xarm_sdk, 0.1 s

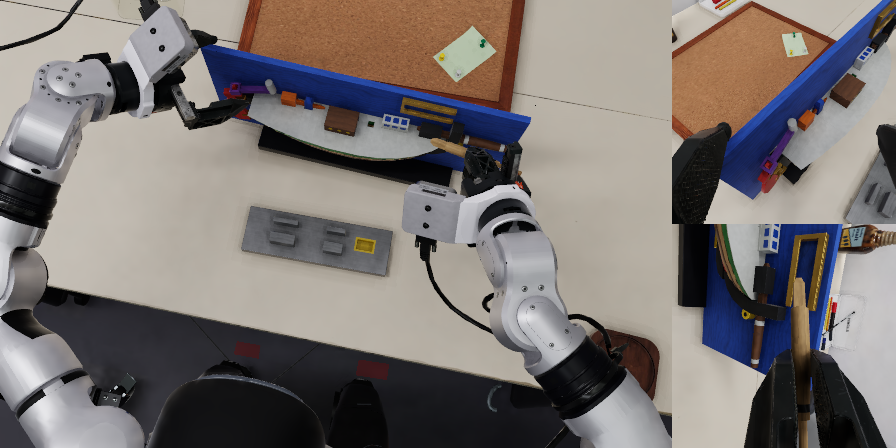R 372 -144 227, 75 27 -61, 60 12 79, 10. L 414 138 236, 54 -67 -50, -78 -63 0, 81. Camera 82 -54 940, 26 5 -96, 20 -98 0
right.set_servo_cartesian([371.5, -144.2, 227.2, 127.7, -4.3, 106.6])
right.set_gripper_position(101)
left.set_servo_cartesian([414.5, 137.8, 235.7, 179.8, -59.9, -51.0])
left.set_gripper_position(841)

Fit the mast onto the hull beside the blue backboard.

right.set_servo_cartesian([372.1, -111.7, 217.3, 132.5, 11.0, 121.0])
right.set_gripper_position(0)
left.set_gripper_position(849)
